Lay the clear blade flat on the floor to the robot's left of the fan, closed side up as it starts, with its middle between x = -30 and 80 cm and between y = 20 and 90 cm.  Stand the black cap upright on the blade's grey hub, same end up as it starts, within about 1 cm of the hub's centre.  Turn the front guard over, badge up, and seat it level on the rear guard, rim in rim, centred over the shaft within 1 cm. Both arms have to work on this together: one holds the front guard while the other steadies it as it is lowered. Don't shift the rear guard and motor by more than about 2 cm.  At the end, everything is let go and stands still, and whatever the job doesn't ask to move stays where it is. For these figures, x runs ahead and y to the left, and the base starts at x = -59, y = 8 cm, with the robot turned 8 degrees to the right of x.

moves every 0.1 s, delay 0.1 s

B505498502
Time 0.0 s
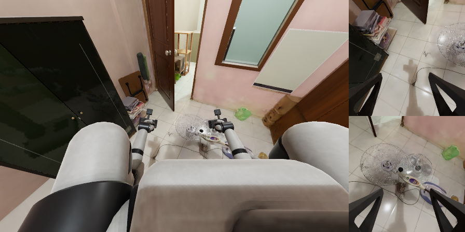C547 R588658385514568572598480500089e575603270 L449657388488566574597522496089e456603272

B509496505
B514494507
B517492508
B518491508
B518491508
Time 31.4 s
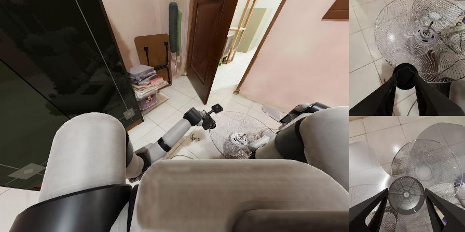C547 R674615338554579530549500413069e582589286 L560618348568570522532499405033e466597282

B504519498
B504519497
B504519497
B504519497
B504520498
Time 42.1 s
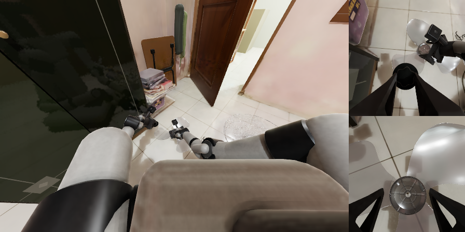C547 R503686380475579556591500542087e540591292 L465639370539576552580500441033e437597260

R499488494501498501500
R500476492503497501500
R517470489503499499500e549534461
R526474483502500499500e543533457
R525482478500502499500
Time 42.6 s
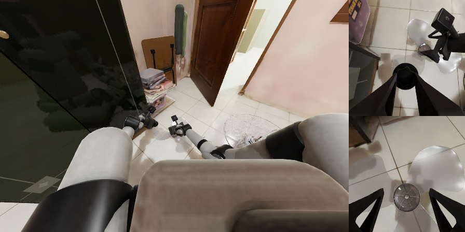C547 R505671382471573561590499544087e551596285 L465639370538576552581500441033e438598260

R525486480498504499500 L506505499
R530482490498506499500 L512510500499499501490
R532482494498508499500 L516512500
R523490495499506500500e503508484 L510506501
R523492493498506500500e500509482 L512508502500499500490
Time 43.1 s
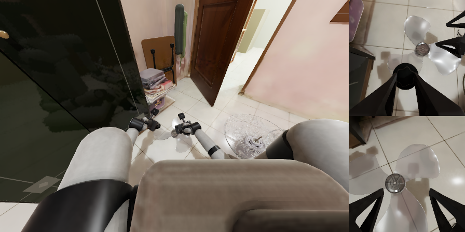C547 R517660378476574563593499536087e562603275 L469645369537578551582500442033e441599260

R526491489497506499500 L519514502499498501490
R530482493498507500500 L528518501
R523489496498505499500 L517510503
R523489496498506499500e496506489 L515509504500499501490
R526488493497507500500e493507487 L520512505500498502490
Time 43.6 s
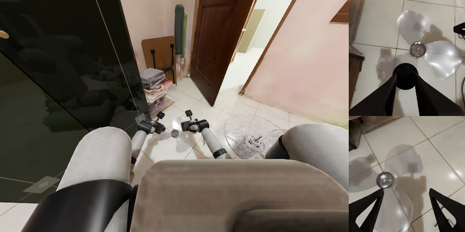C547 R528654375482577562596499528087e563605269 L477653368533580550583500445033e447602262

R531481495498508500500 L529517503499498500490
R519489495499505500500 L520510503
R520488496499505500500 L516509504500499500490
R524490493497506500500 L518510505500499501490
R526488494498506500500e495503494 L522513503
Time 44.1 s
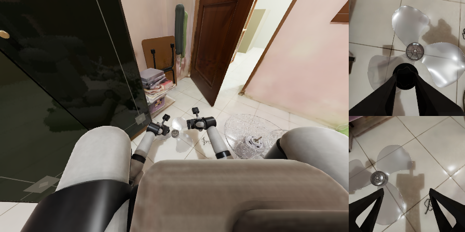C547 R541646373489578562598499518087e562607265 L488662368530582549585500447033e454604264

R518488496499505500500e493503496 L519509503500499500490
R511496495498503500500 L509503504
R509497496498503500500 L509501504
R511496497499503500500 L507502504
R511496498499503500500 L507503503
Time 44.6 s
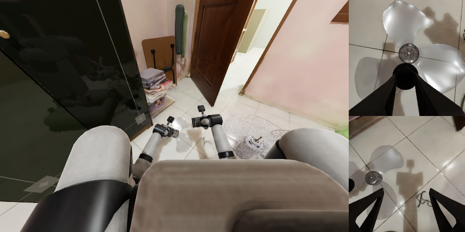C547 R548641373493578563599499513087e561607264 L494666368530582548586500448033e459605266

R508498497 L507501503
R507499496498502500500 L505500503501499500490
R506497497e494502499 L506500503
R506497498499502501500e494501499 L506500503
R506498498 L506501502
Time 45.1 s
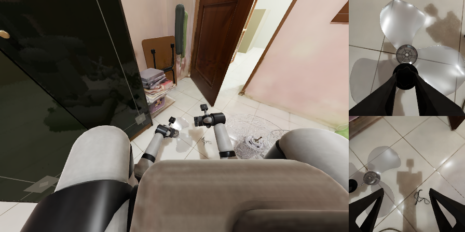C547 R551638372494578562599499510087e561607264 L497668368529582548586499449033e462606267

R505501497 L503499502
R502502497 L502498502
R500503497 L501497503
R500503497 L501497503
R500503497 L500497503
R500503497 L500497503
R500503497 L500497502
R501502498 L500497502
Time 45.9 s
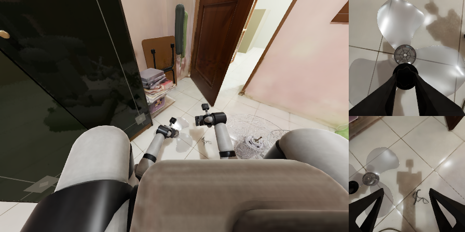C547 R552638372495578562600499509087e561608264 L497669368529582548586500449033e462606267

L500497502
L500496503
L500496503
L500496503
L500497503
L500497503
L500497502
L500497501
L500497502
L500498501
L500498501
L500498501
L500498502
L500497502
L500497501
L500498501
hold
L504505509
L509512517
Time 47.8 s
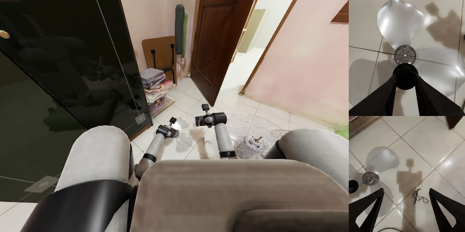C547 R553638372495579562600499509087e561608264 L498670369529582549586500449033e464605268

L511514521
L510509521
L507507518501499500490
L504505515
L504503511
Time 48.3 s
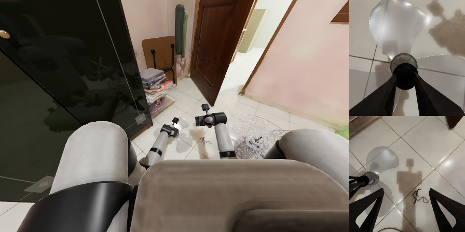C547 R553638372495579562600499509087e561608264 L503678376529583548586500448033e469603276

L501502508
L499503506
L499505505
L499505505
L500503506
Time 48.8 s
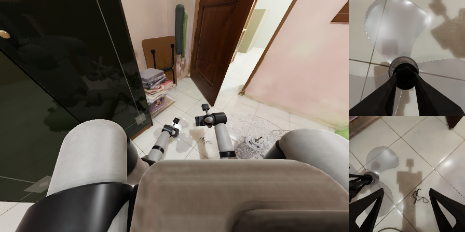C547 R553638372495579562600499509087e561608264 L504681378529583548586500449033e472602280

L500503505
L499503502
L498501501
L497500501
L497501500
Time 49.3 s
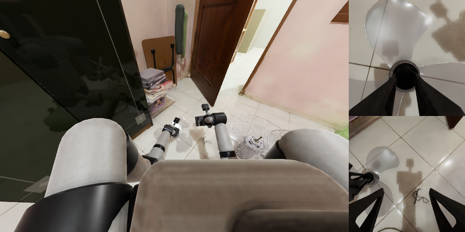C547 R553638372495579562600499509087e561608264 L505681380529582549586500448033e473601281

L497501500
L497501500
L497500500
L497500500
L497500499
L497500500
L497501500
L497500500
L497501499
L497500499
L497500500
L497501499
L497500500
L497501499
L497500500
L497500499
L497500499
L497500500
L497501499
L497500500
L497500500
L497500500
L497500500499499500526
L497500499499499500526
L498500500500500500524
L498500500500500500506
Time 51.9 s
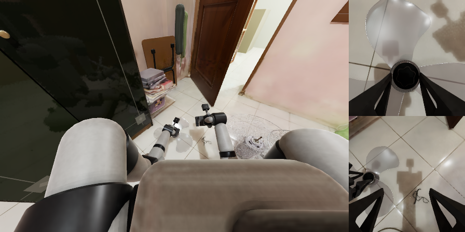C547 R553638372495579562600499509087e561608264 L504681380529582549586500449057e473601281

hold
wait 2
R510494494 L497487496502501500500
R521489488 L495475493504502499500
R530486484 L494468490505503498500
R529487482 L493470487504504498500
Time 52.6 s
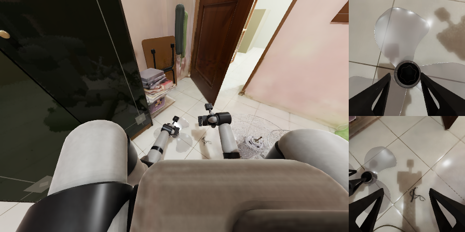C547 R560634368495578562600499508087e564608262 L502672380530579554586503448057e469603276

R528487481 L494469486503504498500
R517492488 L497481490502503498500
R517493488499501500500 L497480493502502497512
R521491485 L496474493503502495512
R531487483500502500500 L492464496505503495507
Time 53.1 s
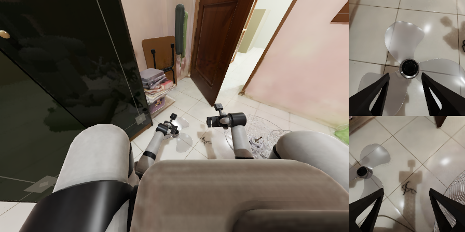C547 R572629361496579562600499507087e571608257 L499659376535574558584504445067e461605268

R518493488 L492477497502502497500
R516496487500504502500 L492478497502501497510
R521495484500507503500e503500489 L494471496503502495510
R530493482500510503500e502500489 L489464497505502494506
R519496488499506501500 L493478497503502496500
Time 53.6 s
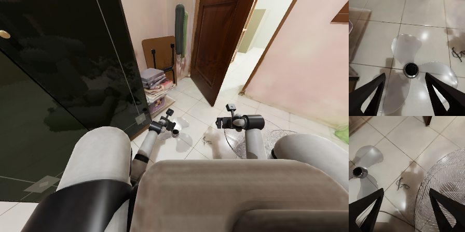C547 R584625354499578562600503498087e574608252 L493644376540566563583503444076e455605263

R516499490499507501500 L495478496502502496509
R514500490500510503500 L495473495503502495509
R520500487500513503500 L490463497505502495506
R512501491500508502500 L495477498503502497500
R517500490500511502494 L497479497502502497506
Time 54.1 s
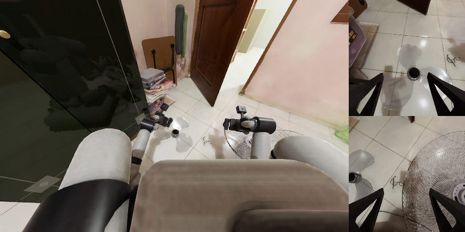C547 R592625350506579562598506484087e570609251 L489632377544560567583503444084e451605260

R525499486500516504494 L496475495502502495506
R533499482500520504492 L496480497502502496500
R530501482500519505500 L501492498
R529502482500519505495 L505499497e494496501
R530501483500519505500 L504499498e494496501
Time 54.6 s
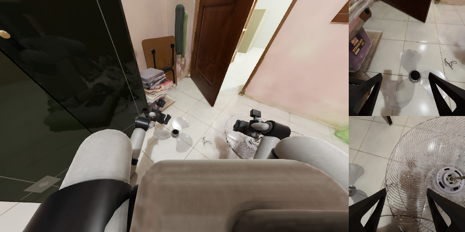C547 R608625340520579558588512453077e561610253 L487624376548556568582500443089e450604259

R529500484500519505495 L503500498
R530498485501519505500 L502498500
R529498486501519505495 L503498500
R530499485501519505500 L503498500
R531499485500520505495 L503498499
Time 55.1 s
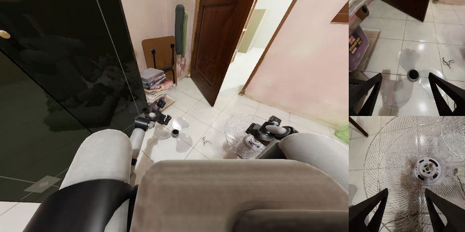C547 R623625332531580551566520428069e555608262 L487625375548556568582500442089e449604258

R531498484499520505500 L503498499
R530498485500519505494 L503499499
R531498485500518504500 L503499499
R521498490500512502500 L503498499
R520499492500507501500 L503498499
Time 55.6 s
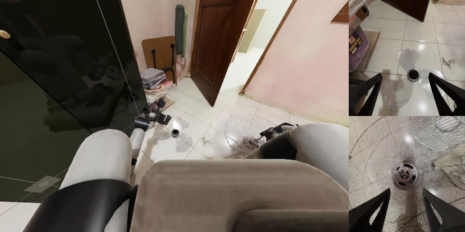C547 R637626323539583540540524412061e554603275 L487625375548556568582500442089e448604258

R527502486500507502500 L503499499e494496501
R536503481499508501500 L503499499e494496501
R524498491500505500500 L503498500
R522499494501501499491e513494506 L502498500
R524502490501500499491e515496501 L502498500
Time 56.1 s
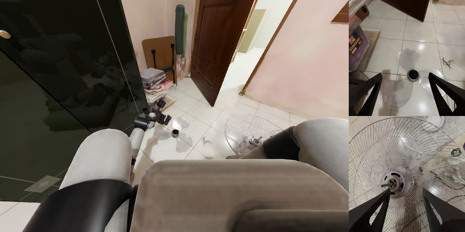C547 R649628317540584536532524408058e560601277 L487625375548556568582500442089e447603259

R526503485500501499495 L502499499
R521502489 L503499499
R515501493 L503499499
R513500495 L503499500
R511500496 L503499500
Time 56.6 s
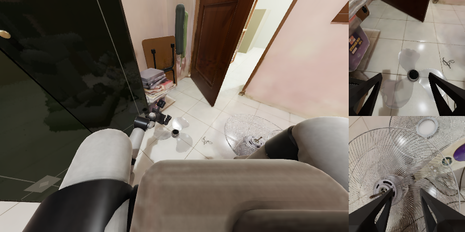C547 R658629311541584535531524408052e566600276 L487625375548556567582500442089e447603259

R510501496 L503499499
R509501496 L503498500
R508501497 L503498500e494496501
R508500496 L503498499e494496502
R507501497 L502498499
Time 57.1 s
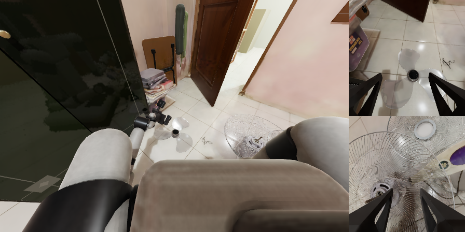C547 R662630309541584535531524408052e570600274 L487625375548556567582500442089e446603259

R507500497 L502498500
R504500498 L503498500
R502499499 L503498500
L503498500
L503498499
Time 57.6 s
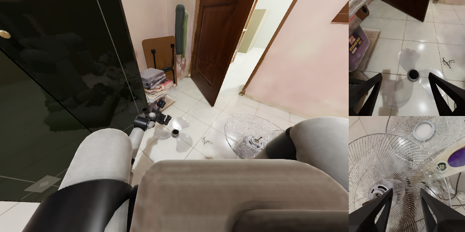C547 R663630309541584535531524408052e571600274 L487625375548556567581500442089e446602259

L503498499
L502498500
L502499500
L502499499
L502499499
L502499499
L502499499
L502499499
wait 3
B500496498
B501491496
B501486494
B501483493
B502481492
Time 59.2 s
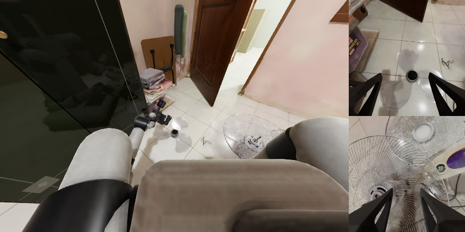C547 R663630309541584536531524408052e571600273 L487625375548556567581500442089e446602259

B502481492
B502480492
B502480492
B502480492
B502480492
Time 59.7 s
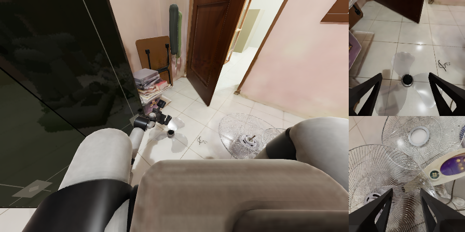C547 R663630309541584536531524408052e571600273 L487625375548556567581500442089e446602259

B502481492
B502481492
B502481492
B502481492
B502480492
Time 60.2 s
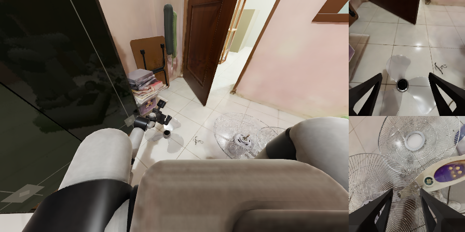C547 R663630309541584536531524408052e571600273 L487625375548556567581500442089e446602259

B502480492
B502480492
B502480492
B502481492
B502481492
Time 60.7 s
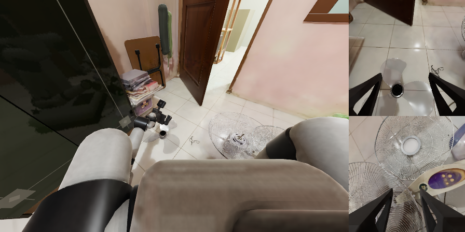C547 R663630309541584536531524408052e571600273 L487625375548556567581500442089e446602259

B502481492
B502480492
B502480492
B502480492
B502480492
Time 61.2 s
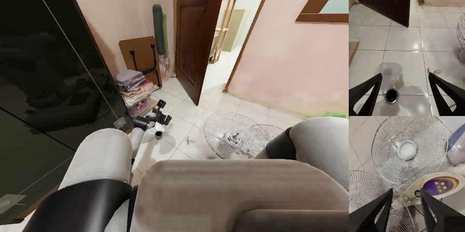C547 R663630309541584536531524408052e571600273 L487625375548556567581500442089e446602259

B502481492
B502481492
B502481492
B502481493
B502480493
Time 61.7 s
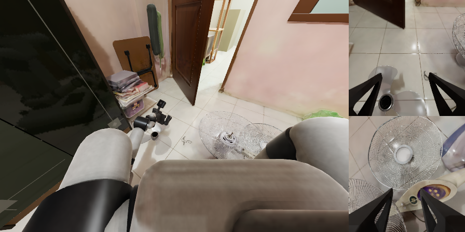C547 R663630309541584536531524408052e571600273 L487625375548556567581500442089e446602259

B502480492
B502480492
B502480492
B503481492
B503481492
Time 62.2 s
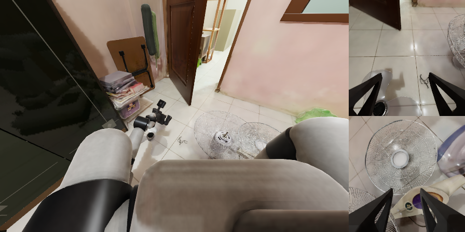C547 R663630309541584536531524408052e571600273 L487625375548556567581500442089e446602259

B503481492
B502481492
B502480492
B502480492
B502480492
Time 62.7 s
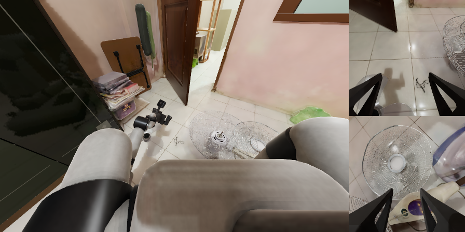C547 R663630309541584536531524408052e571600273 L487625375548556567581500442089e446602259

B502480492
B502481492
B502481492
B502481492
B502481492
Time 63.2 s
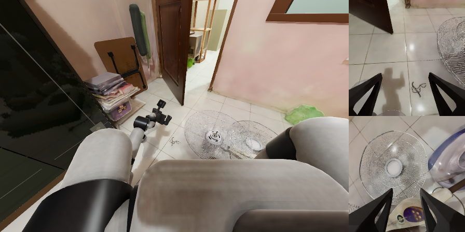C547 R663630309541584536531524408052e571600273 L487625375548556567581500442089e446602259

B502480492
B502480492
B502480492
B502481492
B502481493
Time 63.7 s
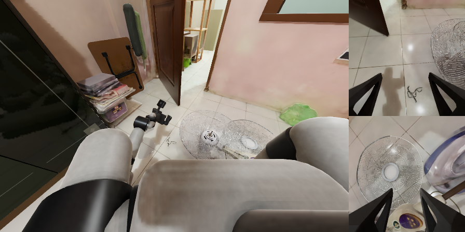C547 R663630309541584536531524408052e571600273 L487625375548556567581500442089e446602259

B503481492
B503481492
B503480492
B502480492
B502480492
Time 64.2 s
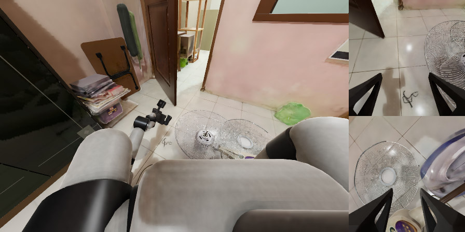C547 R663630309541584536531524408052e571600273 L487625375548556567581500442089e445602259

B502485495
B501491497
hold
hold
hold
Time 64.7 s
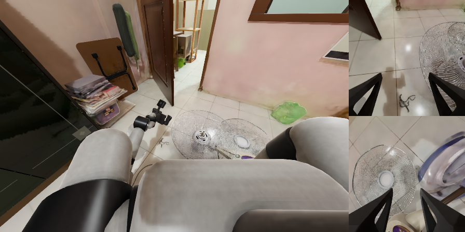C547 R663630309541584536531524408052e572600274 L487625375548556567581500442089e446602259

hold
R500509500497500504500
R500519499494500508500
R500529498491500512500
R502530499489500513500
R502519499492500509500
R502518499492500508500
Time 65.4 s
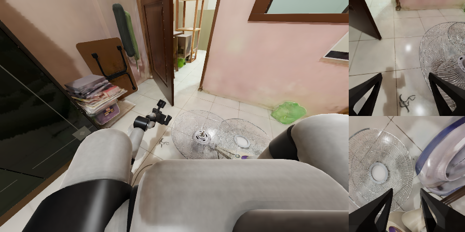C547 R662645308524593526527520406052e579596276 L487625375548556567581500442089e446602259

R502526498490500510500
R501523499492500509500
R501521500495500505488
R504525500495500502488
R499534500495499504492
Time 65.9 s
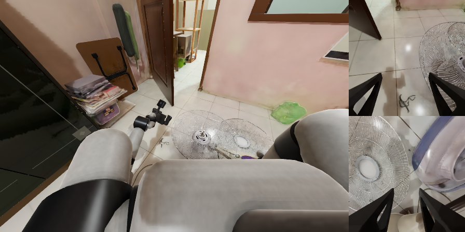C547 R663659307512598517524514404039e586590279 L487625375548556567581500442089e446602259

R498522500496499503500e509486509
R502515502498500500491e506487509
R504513508501500498491
R498519506501500500494
R497517503
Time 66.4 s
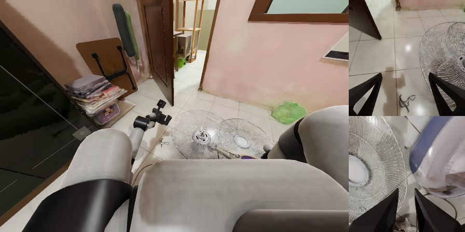C547 R662671307509599513524510404030e591585282 L487625375548556567581500442089e446602259

R500508502
R503503505
R504503506
R502505505
R502505502e514482504
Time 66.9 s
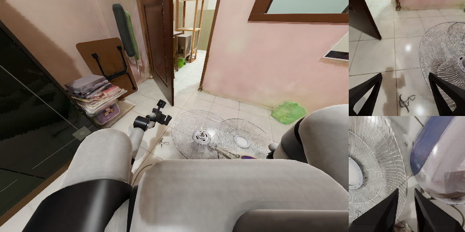C547 R661676308509599514524512404030e594582282 L487625375548556567581500442089e446602259

R504503502e517479504
R505501504
R506500503
R505500498
R503501493
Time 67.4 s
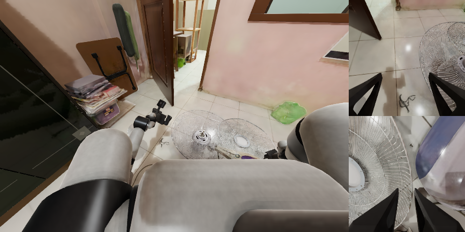C547 R661679311509598516525513404030e600577282 L487625375548556567581500442089e446602259

R501501494
R501499499
R502498499
R502498498
R502499497
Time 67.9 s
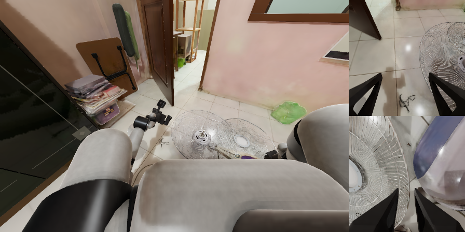C547 R661679310508599515525513404030e601577281 L487625375548556567581500442089e446602259

R502499498
R502499498
R502498498
R502498498
R502498499
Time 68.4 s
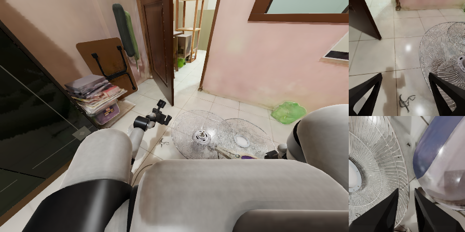C547 R661679310508599515524513404030e601577281 L487625375548556567581500442089e446602259

R501498500
R501498499
R502498499
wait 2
R500498501
R501498500
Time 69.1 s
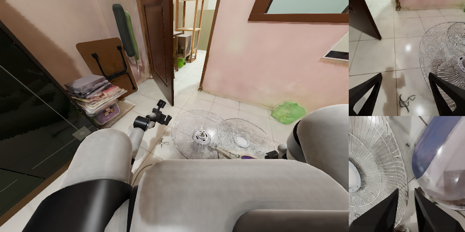C547 R662679309508599515524512404030e601577281 L487625375548556567581500442089e446602259

R501498501
hold
hold
R502498499
R502498498
R502498498
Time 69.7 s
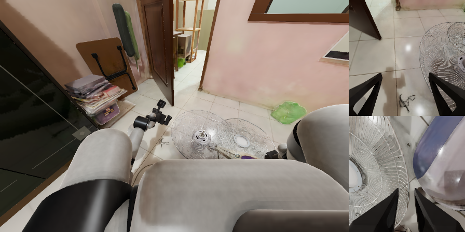C547 R661679310508599515524512404030e601578281 L487625375548556567581500442089e446603259

R501499499
R500505502
R500510504499500499500
R501511504
R499510506501499499500 L499502501
R499506507503499500500 L498502500
R501505504503500501500
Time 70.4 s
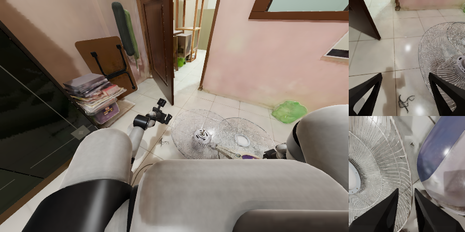C547 R661680312509598516525514404030e601579280 L488622375549556567581500442089e445602260

R501504503
R501505504507500501500
R499506504513500502500
R498508499512500502500e509485504
R492513495509499503500e515475509
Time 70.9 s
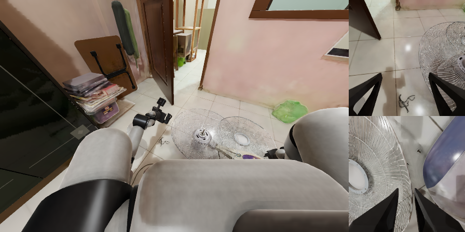C547 R662681314508595531523528407030e601580278 L488621375548556567581500442089e445602260

R496503498505499502500e512478508
R511489505503500498500
R509491504
R502497502
hold
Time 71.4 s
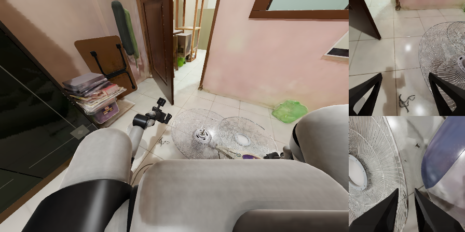C547 R661682313506593536524534409030e604575279 L488621375548556567581500442089e445602260

hold
R498500500
R498500499
hold
hold
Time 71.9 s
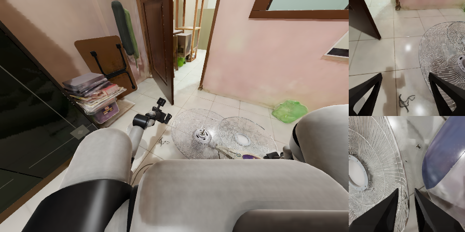C547 R661682313506593536523534409030e604575279 L487621375548556567581500442089e445602260

R500498501
R500499501
R501498502
R501498501
hold
